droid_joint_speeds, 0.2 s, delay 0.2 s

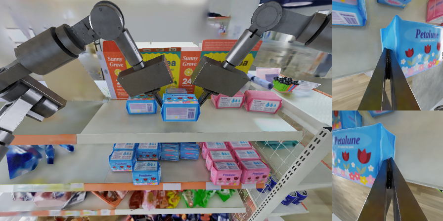R joints 28 73 -2 -74 114 79 56, 519 -129 458, 22 36 -91, 9 -93 -35, 0. L joints -22 92 -19 -72 -97 89 -77, 522 18 460, 22 -37 -90, -8 -93 36, 0. Torso joints 397. Base. Head 0 33. Camera 55 0 733, 84 0 -55, 0 -100 0

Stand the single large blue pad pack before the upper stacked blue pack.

[0.00, 0.00, 0.00, 0.00, 0.00, 0.00, 0.00, 1.00, 0.00, 0.00, 0.00, 0.00, 0.00, 0.00, 0.00, 1.00, 0.000, -0.044, 0.019, 0.00, 0.00, 0.00]
